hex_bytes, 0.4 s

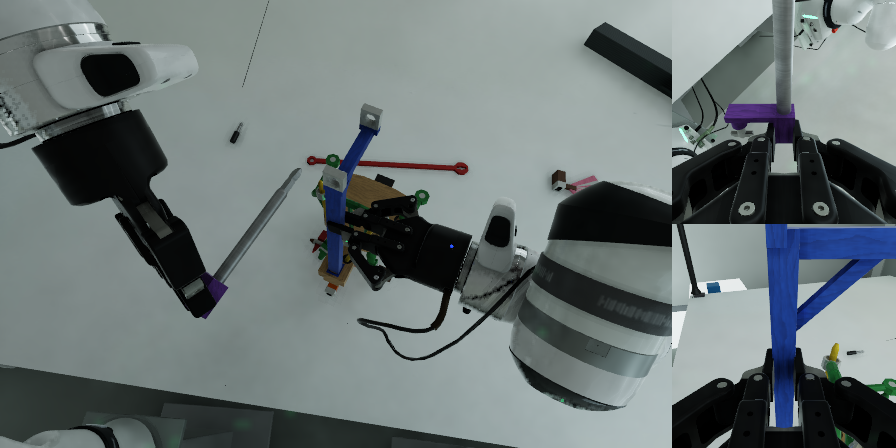R 9 429 219, -88 18 44, 45 -1 89, 17. L -125 327 89, 33 74 -58, 60 -64 -48, 19. Camera 756, 1 89 45, 100 -1 0

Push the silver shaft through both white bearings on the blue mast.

800800800800800800FF780F8F98A97997C9745FFF
